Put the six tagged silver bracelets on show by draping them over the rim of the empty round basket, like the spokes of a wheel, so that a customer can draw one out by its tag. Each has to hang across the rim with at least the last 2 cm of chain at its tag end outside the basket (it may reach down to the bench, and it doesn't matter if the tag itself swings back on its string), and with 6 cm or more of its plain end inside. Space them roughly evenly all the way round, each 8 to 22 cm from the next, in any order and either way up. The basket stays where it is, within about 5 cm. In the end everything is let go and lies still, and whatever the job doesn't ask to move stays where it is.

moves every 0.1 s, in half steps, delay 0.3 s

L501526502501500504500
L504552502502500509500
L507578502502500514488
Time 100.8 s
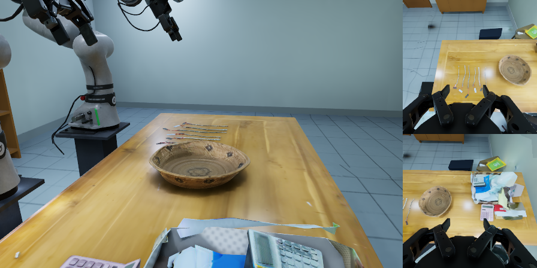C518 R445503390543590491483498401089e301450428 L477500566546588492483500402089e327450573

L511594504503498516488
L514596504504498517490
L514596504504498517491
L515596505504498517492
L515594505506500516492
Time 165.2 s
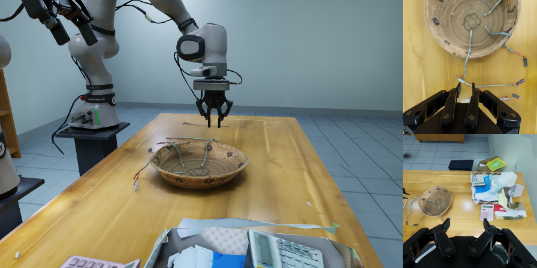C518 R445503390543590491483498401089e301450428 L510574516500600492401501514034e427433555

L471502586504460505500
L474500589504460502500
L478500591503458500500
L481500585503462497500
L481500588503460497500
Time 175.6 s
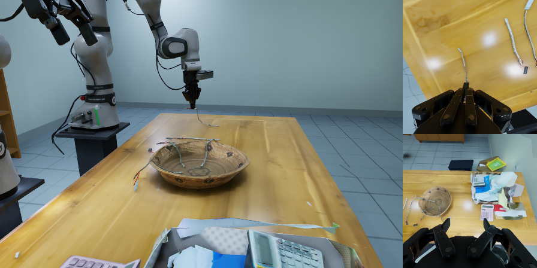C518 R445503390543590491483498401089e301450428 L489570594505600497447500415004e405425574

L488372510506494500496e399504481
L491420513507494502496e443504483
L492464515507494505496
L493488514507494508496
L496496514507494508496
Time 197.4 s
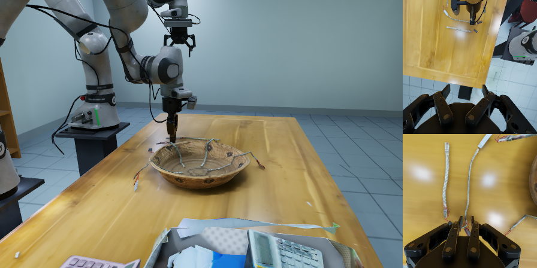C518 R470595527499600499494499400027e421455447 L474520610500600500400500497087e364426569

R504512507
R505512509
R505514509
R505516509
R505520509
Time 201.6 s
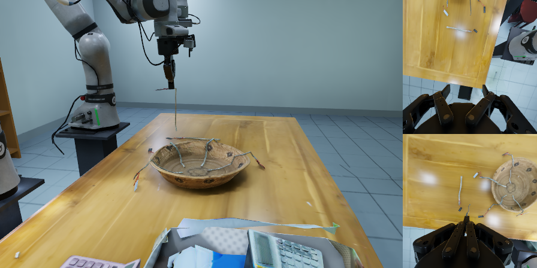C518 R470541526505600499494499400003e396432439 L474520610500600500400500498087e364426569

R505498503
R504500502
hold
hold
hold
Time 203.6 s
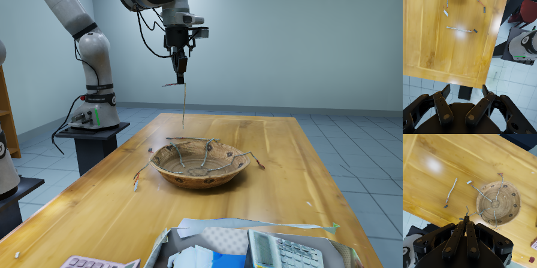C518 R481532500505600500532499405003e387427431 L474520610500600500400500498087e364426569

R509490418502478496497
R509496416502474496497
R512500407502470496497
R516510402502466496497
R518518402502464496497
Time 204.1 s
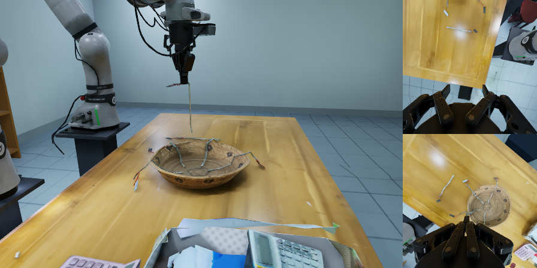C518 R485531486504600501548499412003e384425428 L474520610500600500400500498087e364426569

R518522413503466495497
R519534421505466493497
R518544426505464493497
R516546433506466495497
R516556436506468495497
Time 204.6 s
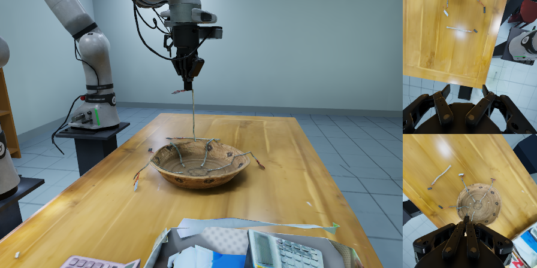C518 R489534468502600501567499426003e383425426 L474520610500600500400500498087e364426569

R519562436506466495497
R519566436506468495497
R512566431505470493497
R507564425505472493497
R500560421503474495497
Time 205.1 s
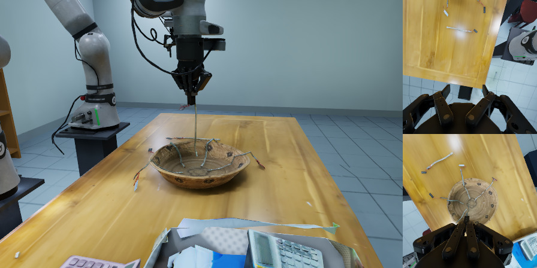C518 R491544455501600503583501444003e386426423 L474520610500600500400500498087e364426569

R500544439502480493497
R493538437502484493497
R488536434503486492497
R477544422502486493497
R482536436503490492497
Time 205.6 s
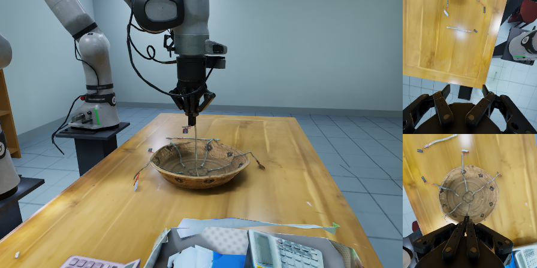C518 R492554443500600504591502458003e390427420 L474520610500600500400500498087e364426569

R481536435503492492497
R481538435503494492497
R478544426505494493497
R476552420505496493497
R476556420503498492497
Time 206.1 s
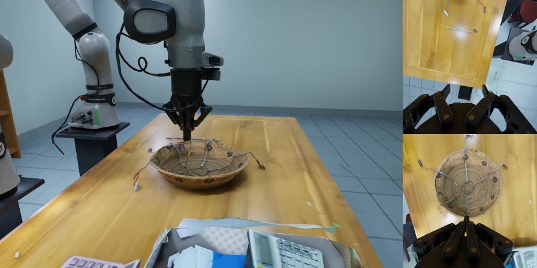C518 R488561430500600505594502467003e391427418 L474520610500600500400500498087e364426569

R478556426503500492497
R482560436503500492497
R484558445502502493497
R488554452502502493497
R492542467502502493497
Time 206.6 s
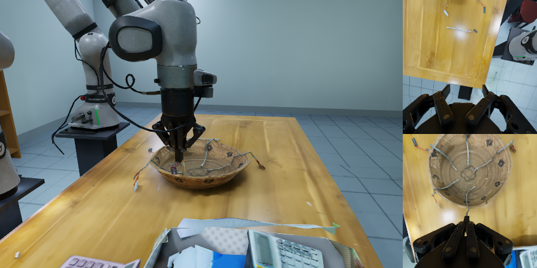C518 R483571416500600506595502470003e394428414 L474520610500600500400500498087e364426569

R496536474501502492497
R499532480499502493497
R499530480499502493497
R499528480499502493497
R499526480499502493497
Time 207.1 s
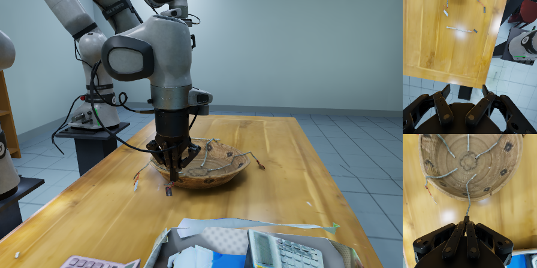C518 R482579411500600508595502470003e398431410 L474520610500600500400500498087e364426569

R499522480498502494497
R500518482496502493497
R501516483496502493530
R501518486496502493530
R501514489498502494528
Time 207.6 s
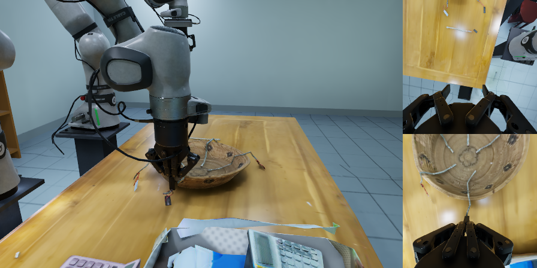C518 R481584410500600508595503470003e401433409 L474520610500600500400500498087e364426569

R501510489498502494520
R502504490496502493511
R504500489496502493500
R504500489496502493500
R504500489496504493500
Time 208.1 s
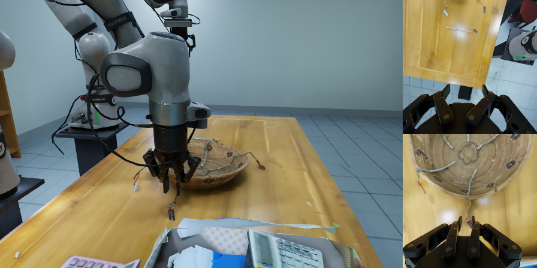C518 R481586410500600508595503470033e403434408 L474520610500600500400500498087e364426569

R499500490498504494500
R496500495
R497498500
R498496501
R498496501
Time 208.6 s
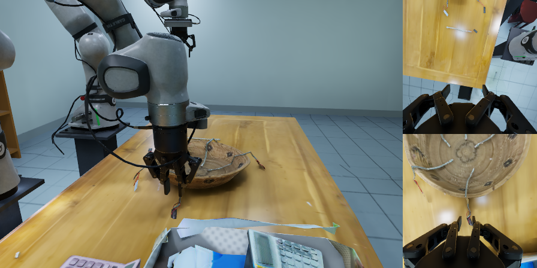C518 R481587408503600507595499470033e403434408 L474520610500600500400500498087e364426569

R498494501
R499496498
R499496498
R499496498
R497496500
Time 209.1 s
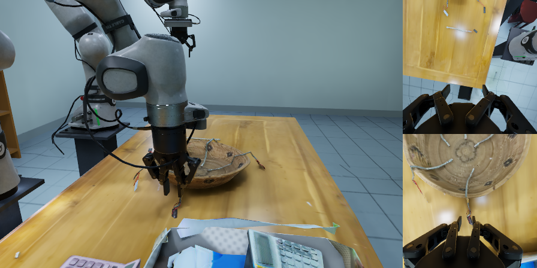C518 R481587408503600507595499469033e403434408 L474520610500600500400500498087e364426569

hold
hold
hold
hold
hold
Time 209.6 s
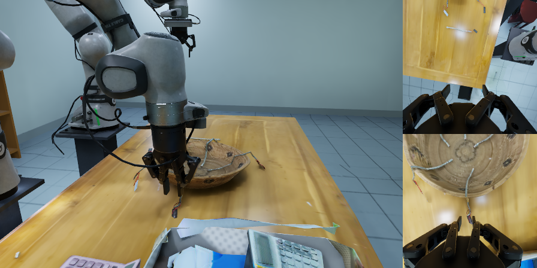C518 R481586408504600507595499469033e401433409 L474520610500600500400500498087e364426569

R500474503501502502500
R501446507501504502500
R498410523500512503500
R494382539501518504500
R492390565501522504500
R490408583503524503500
R488438584503522503500
R485470590503524503500
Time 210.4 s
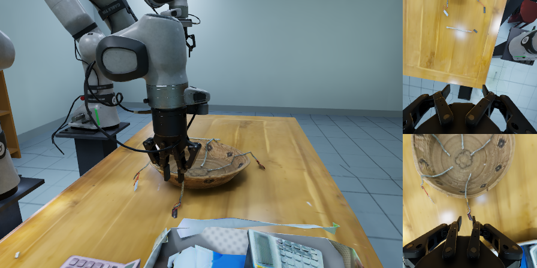C518 R482573411503600505593499462033e394429413 L474520610500600500400500498087e364426569

R485490592502524506500
R484500598502526506500
R487504601502526506500
R490504601501526504500
R491504600501526504500
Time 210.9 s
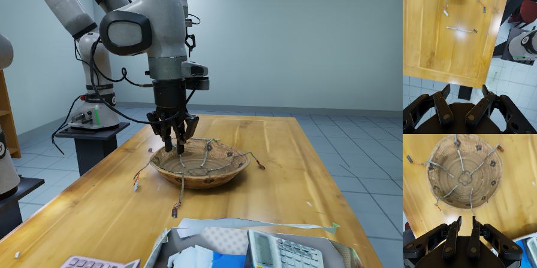C518 R481565427504600505586499449033e386426419 L474520610500600500400500498087e364426569

R494506600501526504500
R497508600500526506500
R501508599498524504500
R504510602501524504500
R508512604501524504500
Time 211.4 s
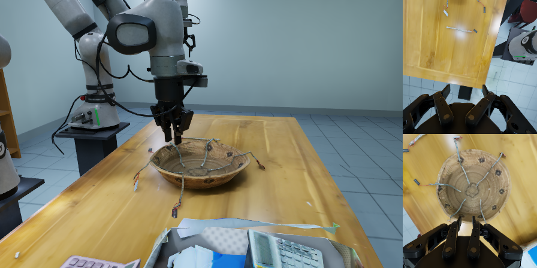C518 R478565446503600504576500435033e386426423 L474520610500600500400500498087e364426569

R509512606501526504500
R509514606501526504500
R509514608501526507500
R508514607501526507500
R508514607501526507500
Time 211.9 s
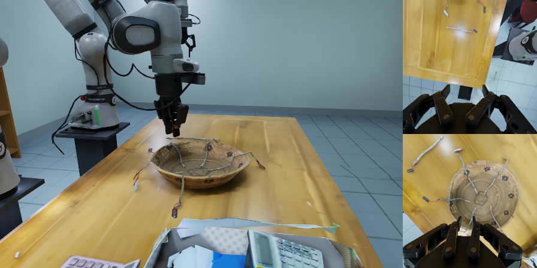C518 R476566464504600503564500423033e388427426 L474520610500600500400500498087e364426569

R508516607501524507500
R506516608501524507500
R506516608501526507500
R506516608498526507500
R506516608498526507500
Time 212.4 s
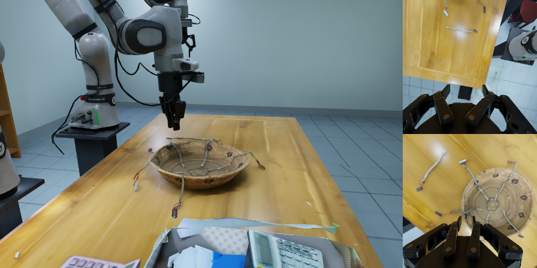C518 R475566482504600503551500414033e393429430 L474520610500600500400500498087e364426569

R508518607498526507500
R509520606498526507500
R511522601498526507500
R511530601498526507500
R511536599498526507500
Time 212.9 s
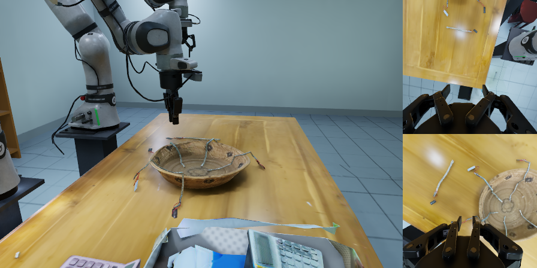C518 R474567502503600503536501407033e399433436 L474520610500600500400500498087e364426569

R511542599497528505500
R511554596497528505500
R512562593495528507500
R511570589495526507500
R513578582495526507500
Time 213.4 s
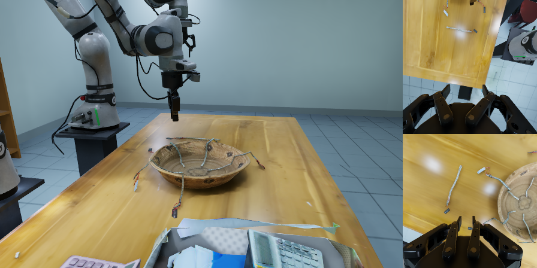C518 R473570520503600502520502402033e405439443 L474520610500600500400500498087e364426569

R515580572497522505500
R515578561495520504500
R513570549495516504500
R514554535495512504500
R514548528497510503500
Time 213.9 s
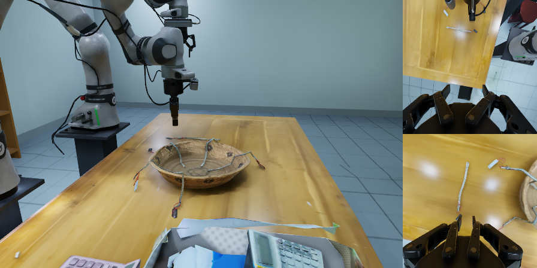C518 R472580534502600502505502400033e411448453 L474520610500600500400500498087e364426569

R514542522497508503500
R513540518497508503500
R509538516497506503500
R507538515497506503500
R507538515497506503500
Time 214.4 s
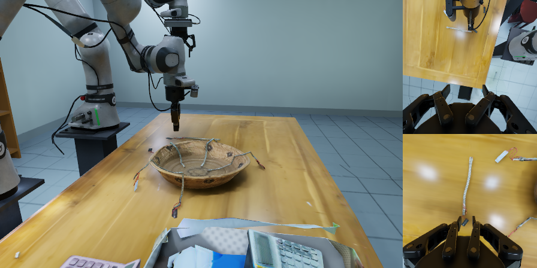C518 R473586539501600501498501400033e413454458 L474520610500600500400500498087e364426569

R509538513497506503500
R509536513496504501500
R508532509
R508526506
R508524503
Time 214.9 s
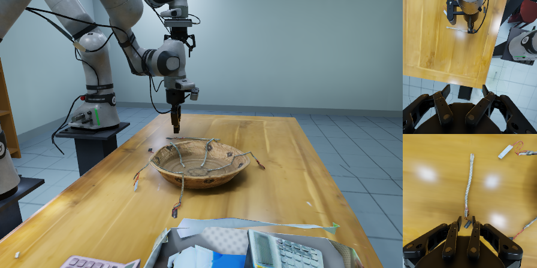C518 R473589541501600501495501400033e414456460 L474520610500600500400500498087e364426569

R508520501
R507520499
R507520499
R504520499
R503514500
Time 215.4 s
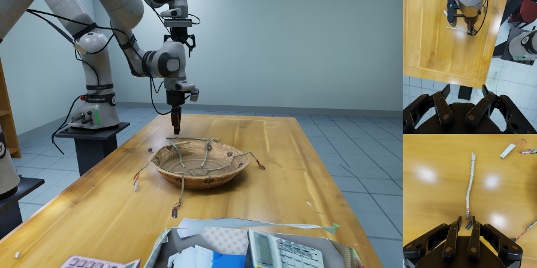C518 R473590542501600501495501400033e415458461 L474520610500600500400500498087e364426569

R501508502
hold
hold
R499496498
R499496498
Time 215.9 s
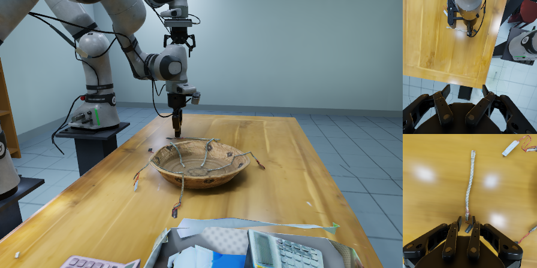C518 R474593542500600499494499400033e416460462 L474520610500600500400500498087e364426569

R499498496
R499498496
R499498496
R497498497
R497496497
R497498497
R497498497
R497498497
R497498497
R497498497
R497498497
R497498497
R499500498501504502495
R501504502501508502495
R501508504501510502495
R501512504501512502500
R500514506501510502500
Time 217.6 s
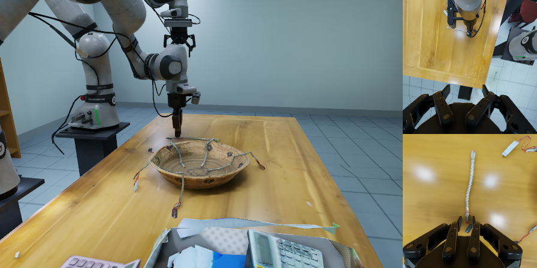C518 R474593542500600499493499400028e416460462 L474520610500600500400500498087e364426569

R499518508501506502500
R498520510
R499522511
R500524513
R502526511
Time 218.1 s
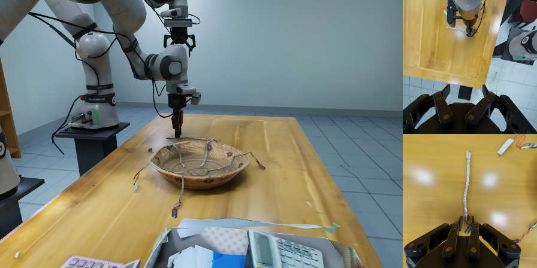C518 R474593541500600498489498401028e416460462 L474520610500600500400500498087e364426569

R503526513
R503526516
R504526517
R506526519
R506526519
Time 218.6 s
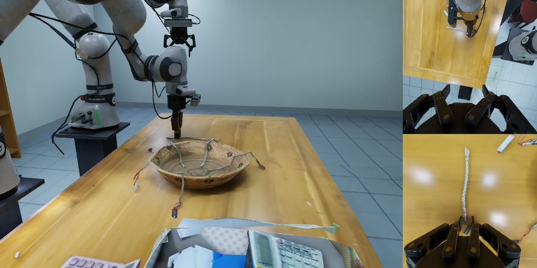C518 R473595540500600498489498401028e416460462 L474520610500600500400500498087e364426569

R507526520506502500500
R510528521507502499500
R510530521507502499500
R508534522507502499500
R507536520
R506540519
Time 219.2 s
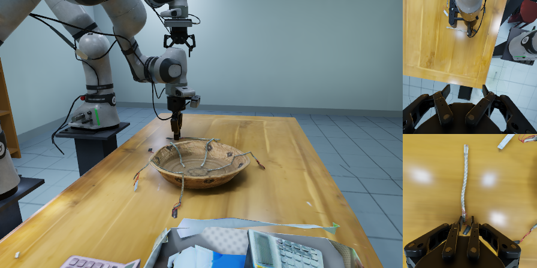C518 R473596540500600497489497401028e416461462 L474520610500600500400500498087e364426569

R506542519
R500500500500500500500
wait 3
R498500501500500500472
R497500503500500500472
R497500503500500500475
R498502501501500502484
R498502501501500502493
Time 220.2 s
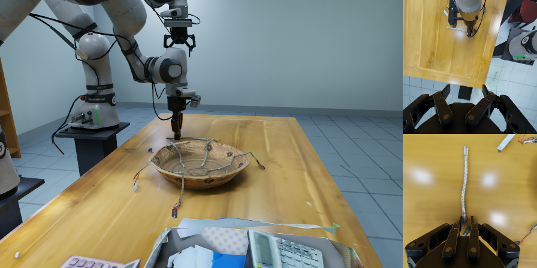C518 R473596540500600497489497401016e416461463 L474520610500600500400500498087e364426569

R500502500501500502493
R500502500501500502493
hold
hold
hold
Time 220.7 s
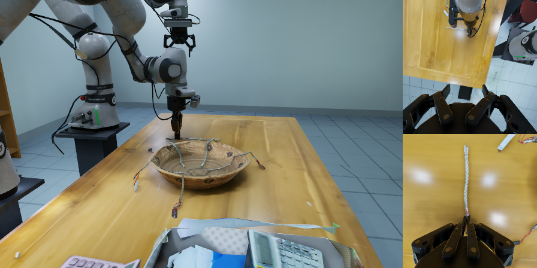C518 R473596540500600497489497401007e416461463 L474520610500600500400500498087e364426569

hold
R501474502501500504493
R498446501502498509493
R498398501502498514493
R500358503501498520493
R501334504503498521493
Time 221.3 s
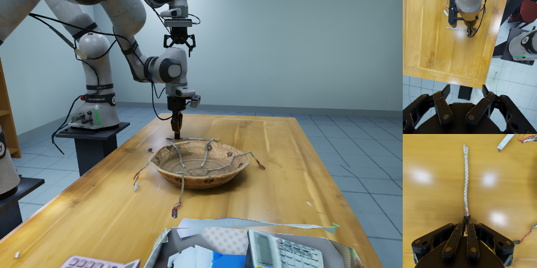C518 R473594540499600498488498401007e415459462 L474520610500600500400500498087e364426569

R501326507503498519493
R500330506503498513493
R500336506502500509493
R500338506
R500338506
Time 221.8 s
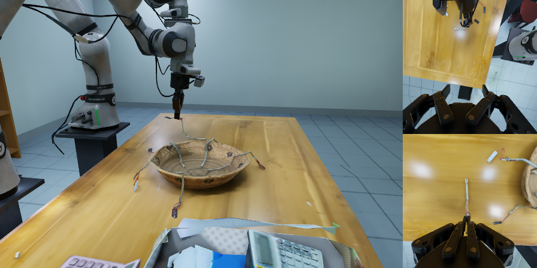C518 R473567540488599499489498401007e412451456 L474520610500600500400500498087e364426569

R501386504
R503434503
R504476502
R505498503
R507502505
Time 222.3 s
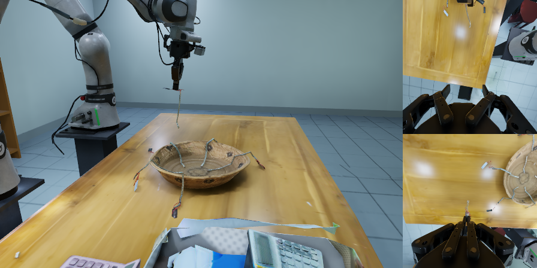C518 R472541540487599499489498401007e406444452 L474520610500600500400500498087e364426569

R507502505
R508500506
R508500506
R505498506
R504498505
